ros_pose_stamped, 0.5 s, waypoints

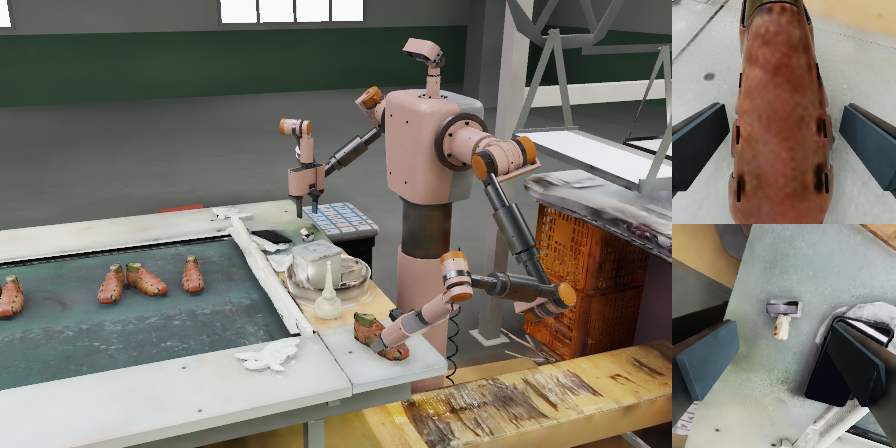R 320 -265 104, 1 1 -100, 90 43 1, 62. L 357 504 27, 24 -66 -71, -94 -34 0, 77. Camera 938 1743 827, -32 -88 -34, -94 34 0
right_pose: {position: {x: 0.3196, y: -0.2650, z: 0.1039}, orientation: {x: 0.532, y: 0.847, z: 0.005, w: 0.003}}
right_gripper: {position: 0.0624}
left_pose: {position: {x: 0.3571, y: 0.5044, z: 0.0275}, orientation: {x: 0.758, y: -0.529, z: 0.312, w: 0.220}}
left_gripper: {position: 0.0774}

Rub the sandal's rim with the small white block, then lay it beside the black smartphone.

right_pose: {position: {x: 0.3194, y: -0.2658, z: 0.1049}, orientation: {x: 0.532, y: 0.847, z: 0.005, w: 0.003}}
right_gripper: {position: 0.0630}
left_pose: {position: {x: 0.3476, y: 0.5312, z: 0.0975}, orientation: {x: 0.761, y: -0.528, z: 0.310, w: 0.217}}
left_gripper: {position: 0.0780}
